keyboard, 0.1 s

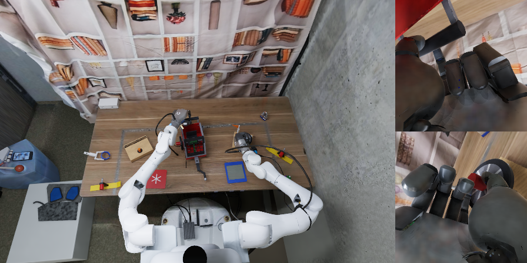R 312 1293 722, 60 39 70, 74 8 -67, 19, tips -45 -145 237, -46 -176 237, -11 -127 173, 11 -126 167, 23 -134 140. L -44 1230 820, 21 93 29, -16 -26 95, 17, tips -68 151 218, -69 178 220, -32 148 128, -13 151 125, 2 166 111. Camera 1419, 0 86 51, 100 0 0

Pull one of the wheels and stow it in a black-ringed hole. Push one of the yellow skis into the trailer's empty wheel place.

R> d1 r1 x19 L> x17
